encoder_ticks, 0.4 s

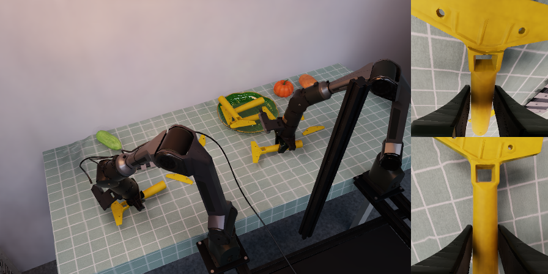R joints 40 104 -58 4 39 -38, 252 -63 49, 7 11 -99, 97 -25 4, 26. L joints 50 108 -59 -28 56 -33, 251 466 54, 20 -33 -92, 97 17 15, 24. Camera -459 557 1016, 64 -29 -71, -42 -91 0
2503,3236,1392,2091,2493,1617,26,2619,3281,1377,1735,2685,1678,24

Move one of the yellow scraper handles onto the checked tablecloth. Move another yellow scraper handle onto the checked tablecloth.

2503,3248,1395,2139,2490,1439,21,2663,3298,1379,1771,2709,1734,20
